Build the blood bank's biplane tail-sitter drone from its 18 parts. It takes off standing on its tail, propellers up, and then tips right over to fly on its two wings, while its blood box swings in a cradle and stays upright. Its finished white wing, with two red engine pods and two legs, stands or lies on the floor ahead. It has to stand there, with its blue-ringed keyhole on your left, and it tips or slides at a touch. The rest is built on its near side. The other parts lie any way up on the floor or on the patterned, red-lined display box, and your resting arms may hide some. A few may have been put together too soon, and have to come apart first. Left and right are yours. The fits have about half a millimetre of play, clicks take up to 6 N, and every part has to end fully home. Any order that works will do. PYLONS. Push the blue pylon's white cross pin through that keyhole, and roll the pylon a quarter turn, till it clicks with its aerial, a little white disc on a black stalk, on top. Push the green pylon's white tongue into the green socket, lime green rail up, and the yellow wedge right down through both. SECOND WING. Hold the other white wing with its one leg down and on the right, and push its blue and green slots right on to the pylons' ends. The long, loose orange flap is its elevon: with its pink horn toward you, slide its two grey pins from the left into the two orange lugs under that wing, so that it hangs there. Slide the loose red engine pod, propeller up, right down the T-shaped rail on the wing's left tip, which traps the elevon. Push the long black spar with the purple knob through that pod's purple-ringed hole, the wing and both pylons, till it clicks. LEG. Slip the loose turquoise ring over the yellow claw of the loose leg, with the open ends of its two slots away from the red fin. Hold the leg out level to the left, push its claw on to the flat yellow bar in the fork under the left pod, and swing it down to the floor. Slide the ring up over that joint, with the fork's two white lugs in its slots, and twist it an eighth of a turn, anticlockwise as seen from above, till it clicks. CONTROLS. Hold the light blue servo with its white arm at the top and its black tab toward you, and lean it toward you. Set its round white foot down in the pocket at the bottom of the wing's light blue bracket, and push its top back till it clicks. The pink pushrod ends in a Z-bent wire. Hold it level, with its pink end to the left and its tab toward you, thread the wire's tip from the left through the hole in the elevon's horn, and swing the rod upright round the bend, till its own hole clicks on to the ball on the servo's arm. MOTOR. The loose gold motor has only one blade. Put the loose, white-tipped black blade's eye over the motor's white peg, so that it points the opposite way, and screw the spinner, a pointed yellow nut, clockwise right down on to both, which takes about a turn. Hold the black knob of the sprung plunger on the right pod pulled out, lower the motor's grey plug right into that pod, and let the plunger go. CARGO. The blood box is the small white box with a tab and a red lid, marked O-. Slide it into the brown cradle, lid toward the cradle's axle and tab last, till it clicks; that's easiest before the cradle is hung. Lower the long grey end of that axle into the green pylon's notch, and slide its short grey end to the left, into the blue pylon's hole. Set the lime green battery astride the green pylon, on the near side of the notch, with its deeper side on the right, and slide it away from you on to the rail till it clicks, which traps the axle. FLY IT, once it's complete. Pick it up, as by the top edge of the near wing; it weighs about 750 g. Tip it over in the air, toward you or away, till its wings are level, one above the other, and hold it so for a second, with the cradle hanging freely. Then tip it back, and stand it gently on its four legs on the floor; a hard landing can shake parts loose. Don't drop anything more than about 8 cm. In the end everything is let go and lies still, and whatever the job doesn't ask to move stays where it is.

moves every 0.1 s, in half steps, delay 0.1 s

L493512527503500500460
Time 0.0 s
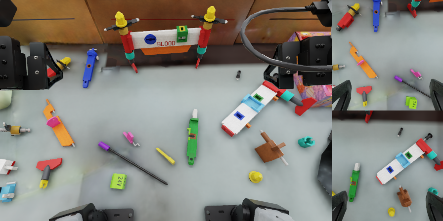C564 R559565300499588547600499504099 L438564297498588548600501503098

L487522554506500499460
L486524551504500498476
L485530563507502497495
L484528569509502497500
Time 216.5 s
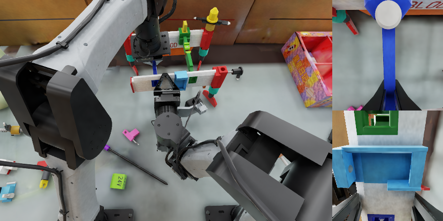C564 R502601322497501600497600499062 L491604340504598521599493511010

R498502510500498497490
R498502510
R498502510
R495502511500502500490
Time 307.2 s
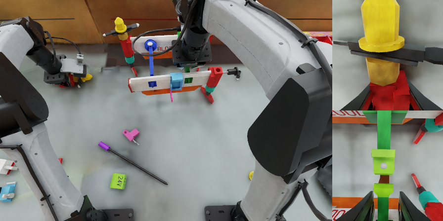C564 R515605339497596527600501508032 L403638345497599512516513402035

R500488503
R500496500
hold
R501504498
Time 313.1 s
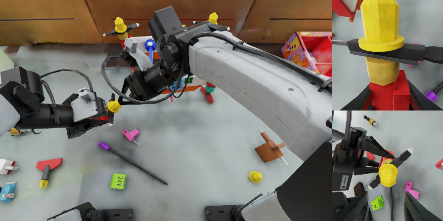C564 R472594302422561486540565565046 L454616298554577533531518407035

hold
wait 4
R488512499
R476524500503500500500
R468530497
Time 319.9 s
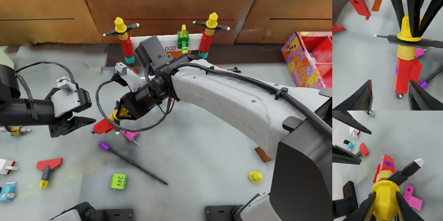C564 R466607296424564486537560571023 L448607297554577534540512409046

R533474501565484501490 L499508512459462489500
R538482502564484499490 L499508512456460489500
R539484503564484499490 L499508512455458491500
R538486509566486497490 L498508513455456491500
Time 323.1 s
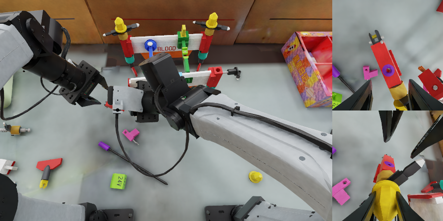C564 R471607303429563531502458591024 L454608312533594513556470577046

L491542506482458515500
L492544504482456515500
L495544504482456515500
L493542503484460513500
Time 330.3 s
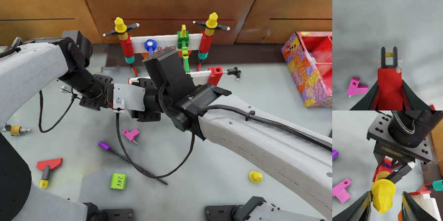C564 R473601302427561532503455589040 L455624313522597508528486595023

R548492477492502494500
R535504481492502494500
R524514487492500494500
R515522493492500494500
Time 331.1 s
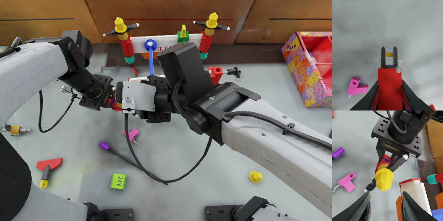C564 R479597299428561532503456590040 L455624313522597508528486595023

R506514499
R502510501
R500508500
R499506502
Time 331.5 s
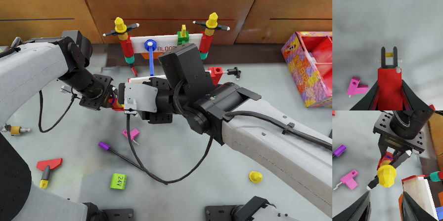C564 R480598299429563532503457590040 L455624313522597508528486595023

R499504502
hold
hold
hold
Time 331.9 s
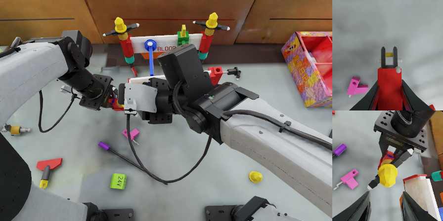C564 R480599299429563531502458591040 L455624313522597508528486595023

hold
R503490519498508499494 L502484494499498494490
R506482536493516495494 L505470489496496488490
R512466560490528493500 L512446476494496477490
R518450579490538493500 L516428467492494470490
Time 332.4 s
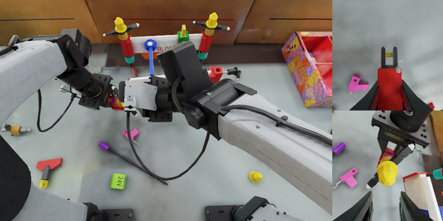C564 R480599301431565531504460592035 L456622313523597508528486595023

R525448579489542492500 L521418456489492463490
R533458575487544491500 L527416451489494460490
R529474549487534491500 L528438456488496468490
R534476548488536489500 L528440456488496468490
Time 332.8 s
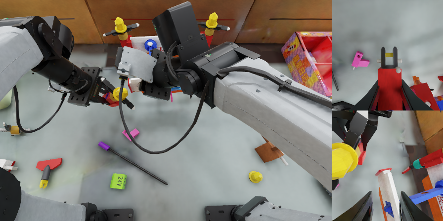C564 R482591314439568540519464591035 L457609309537593508520484597023

R539472552488540489500 L528438456488496468490
R546460564488546489500 L527434458490496466490
R552456568488550489500 L526432459491496467490
R560456564488552489500 L526440462492496470490
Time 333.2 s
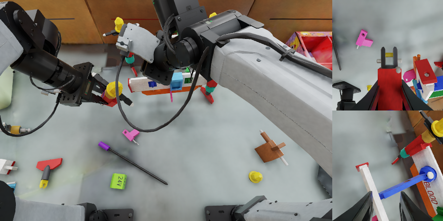C564 R486586323450573546533467589035 L459600305548587506515485598023

R566462559486554488500 L524446466492496473490
R554476538488544489500 L519462472493498478490
R559476534488544489500 L519476491496496478490
R566474534488548489500 L520490507496496475490
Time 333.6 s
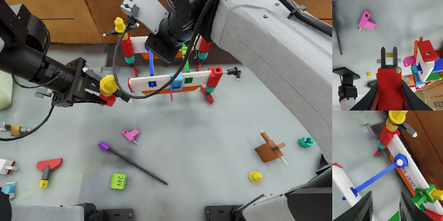C564 R492579333463577552550469581035 L462593301556583505511486598023

R554476531491540491500 L516496509498496479490
R564472530494544491500 L516502519494494477490
R572472526494548488500 L515508528494494474490
R551486521489552495500 L516514536492492470490
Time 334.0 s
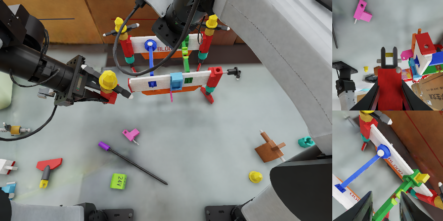C564 R499575339476581554563471572035 L464592302562578506509485599023

R528508512483552503500 L517514539492490470490
R497538493474552509500 L517512541495488469490
R478552487474552513500 L516508543496488471490
R464554482474552516500 L515508545496488468490
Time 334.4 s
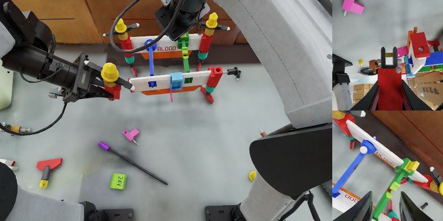C564 R503577343487585551579478557035 L466594307570571506504488599023

R457550477476552517500 L512510545496488468490
R458544480479554517500 L511512544496488468490
R462540481481554513500 L510510541495488469490
R474528484487544508500 L509506533496490475490
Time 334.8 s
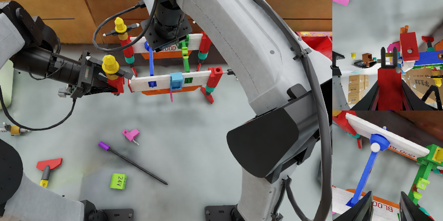C564 R495586340490591540591492541035 L467595312577563508498490599023

R480524486489540505500 L507504532496490475490
R486518488492536504500 L507506532496490475490
R487514491493532503500 L505508531496490475490
R489514492494526501500 L505512528494490477490
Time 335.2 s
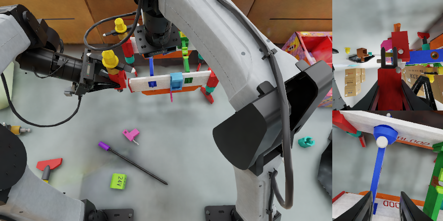C564 R491591338493594535597499525035 L468596316582557510495491599023

R489512492496524499500 L506510523495492479490
R491512491497520498500 L505510521495492482490
R492510494498518499500 L503512519495492482490
R495506497500514497500 L504510515496494485490
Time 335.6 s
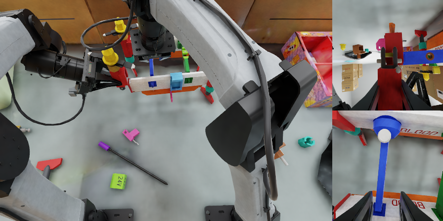C564 R489594337494595531599501516035 L468597318584552511492491599023

R497506498500514497500 L504516512495496487490
R495508497500514497500 L506520509494496488490
R493508495501514496500 L505522506494496488490
R495504497501510496500 L507518505494496488490
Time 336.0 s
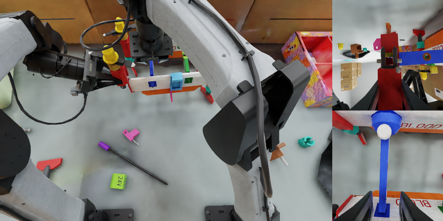C564 R488596336495595530599503510035 L468597320585551513491491599023

R498502499502508494500 L506518502494498488490
R503500502502506494500 L506516502494498488490
R503496502503504495500 L507516500492498490490
R503494502503504495500 L507516500492498490490
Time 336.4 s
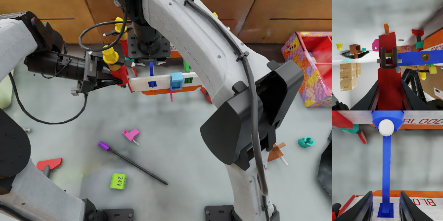C564 R487597336495596529600503508035 L468598320585551513490490599024

R503496502503504495500 L506514499492498490490
R503496502503502495500 L503508500496498492490
hold
hold
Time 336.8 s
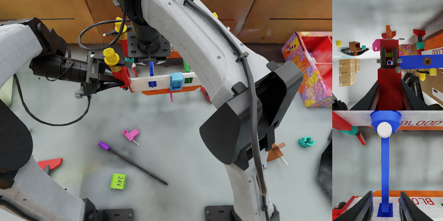C564 R487596336497595530600501506035 L469600320587547512489494599024

hold
hold
hold
hold
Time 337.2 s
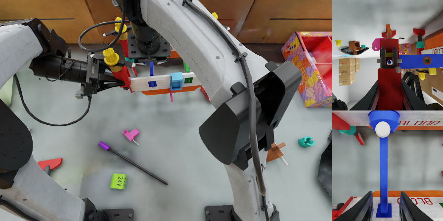C564 R488596336498595530600500506035 L469600320588546512489494599024

R496512502
R494526505501500498500
R494526505
R495530507
R498526510
R499528512
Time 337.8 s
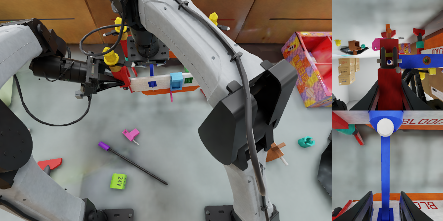C564 R487600336499595530600499506035 L469600320588546513489494599024

R500520510
R500518510
R503520509
R504524508
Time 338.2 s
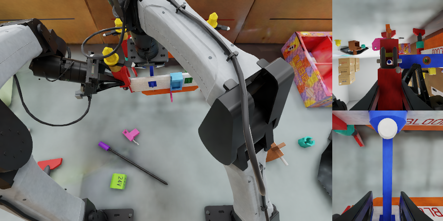C564 R486602337499595531600499506035 L469600320588546513489494599024

R504526508
R503520509
R503514507
R504510505
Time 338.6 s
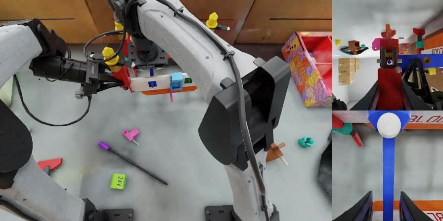C564 R486604338499595531600499506035 L469600320588546513489494599024

R503512502500500500486
R504512501498500499486
R504510501498500499493
R503504502
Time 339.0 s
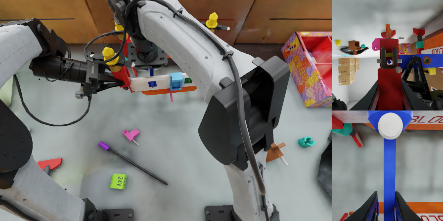C564 R486605338499595531600499506022 L469600320588546513489494599024

R503504502
R503504502
R504504501500500500488
R504504501500500500488
R502502501500500500494
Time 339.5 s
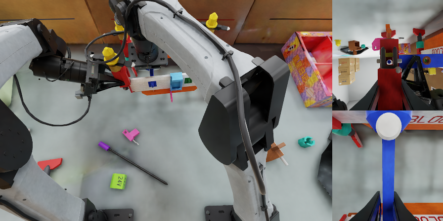C564 R487606338499595531600499506013 L469600320588546513489494599024

R496494499
R496494499
R497494500
R496494499502498501490
R496494499502498501490
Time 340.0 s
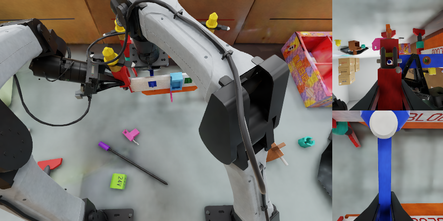C564 R487607338500595530600499506010 L469600320588546513489494599024

R497494500500500503491
R497494500502500501491
R497494500502500501491
R497494500
R499494502
R499494502
R499494502
R499494502
R499494502
R499494502
R499496502
R499494502
R499494502
R499496502
R499496502
R499496502
R499496502 L502504501
R499496502 L502508501502500501490
R499496502 L500508503
R499496502 L502508504
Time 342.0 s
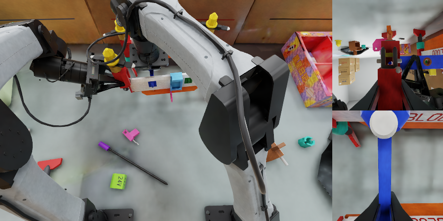C564 R487607338500595530600498506010 L469601320588547512489495599024

R499496502 L501504506
L502504504
L502504504
L502506504
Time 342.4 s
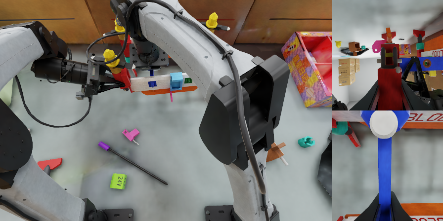C564 R487606338500595530600499506010 L469601320587547513489494599024

L502506504
L504506505502500504490
L505506503500502503490
L505506503499506502490
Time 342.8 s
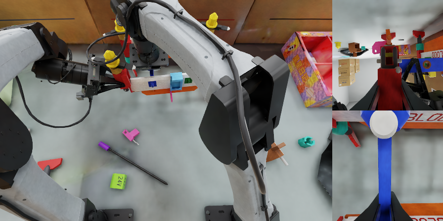C564 R487606338500595530600499506010 L469602320587547513489494599024

L503504502500504497490
L503506502
L502510504501500496490
L504512505502498497490
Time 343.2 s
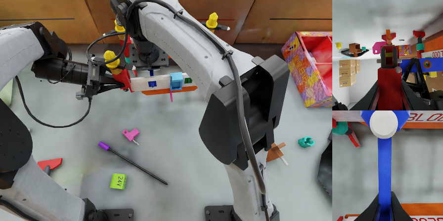C564 R487606338500595530600499506010 L469602320587548513490493599024

L505514506501496498490
L505512506500494500490
L504506505500498500490
L504502505500502500490
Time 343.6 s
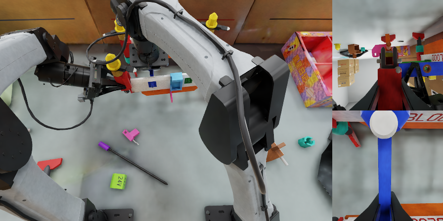C564 R487606338499595530600499506010 L469604320587547514488493599024

L504502505
L504502505
L504502505
L504502505
L504502505
L504504505
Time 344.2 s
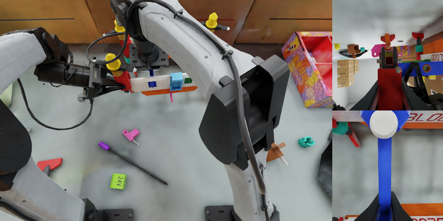C564 R487606338499595530600499506010 L469604320587547514488493599024

L502506504
L502506501
L502504501
hold
